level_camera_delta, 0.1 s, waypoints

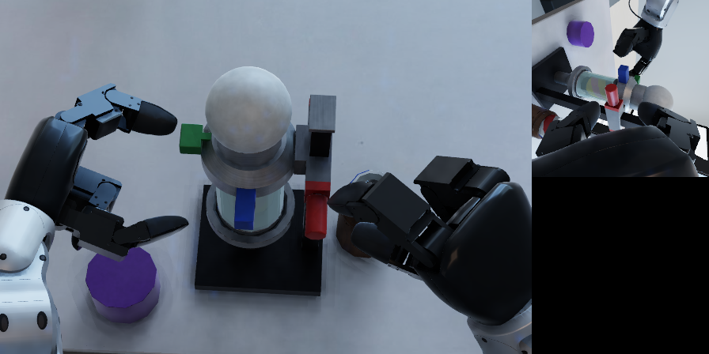R 64 673 320, -80 34 49, -36 -93 6, 42, tips -15 50 128, -17 101 125, -50 35 57. L -70 715 378, 96 26 14, -14 0 99, 72, tips 13 38 127, 13 120 135, 44 38 56. Camera 863, 0 89 46, 100 0 0

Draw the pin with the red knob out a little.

R501512494502497503496 L499501500500501501505t500501500i500499500
